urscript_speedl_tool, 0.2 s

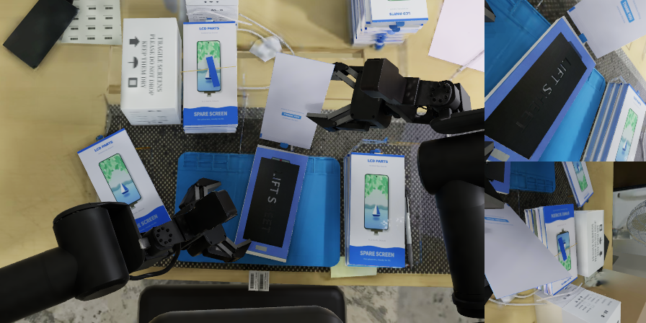R 125 879 293, -80 55 24, 22 -10 97, 65. L -10 996 115, 63 70 33, 47 0 -89, 107. Camera 1013, 0 98 20, 100 0 0

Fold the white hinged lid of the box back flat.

speedl(in_tool([-0.078, 0.091, 0.051, 0.34, 0.02, 0.57]), a=5) # right
rq_move(99) # right
speedl(in_tool([-0.003, 0.001, -0.003, 0.00, 0.00, 0.00]), a=5) # left
rq_move(0) # left
